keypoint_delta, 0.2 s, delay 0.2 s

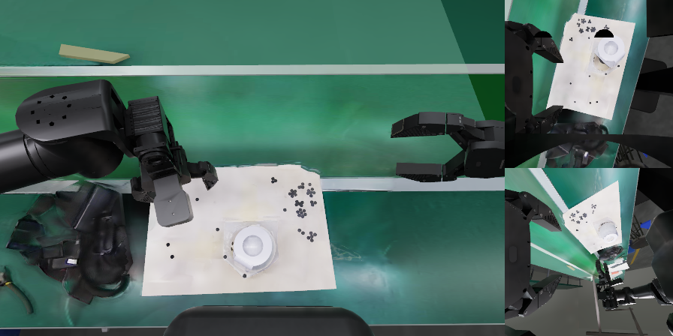R 247 459 218, -84 50 22, -44 -86 27, 108. L -154 584 175, 0 100 0, -97 0 -26, 107. Camera 762, 0 93 37, 100 0 0

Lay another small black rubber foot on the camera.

R500500500498496501502504499 L500498502495500499504500501
